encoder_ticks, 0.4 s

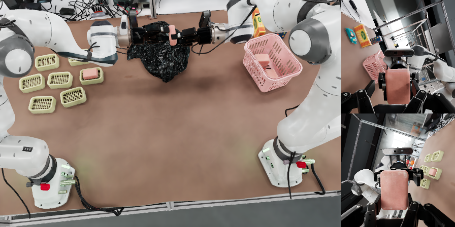R joints 9 18 12 -124 102 103 -72, 485 -76 305, -6 100 0, 34 2 -94, 54. L joints -10 31 -30 -105 -106 126 72, 520 -57 307, 1 -100 -3, -35 -3 93, 79. Camera -288 -18 1116, 45 -2 -90, -8 -100 -2
2147,2250,2181,639,3210,3220,1224,54,1932,2403,1711,849,846,3482,2864,79

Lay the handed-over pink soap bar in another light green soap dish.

2146,2272,2182,653,3225,3230,1206,14,1919,2430,1711,879,821,3490,2871,79
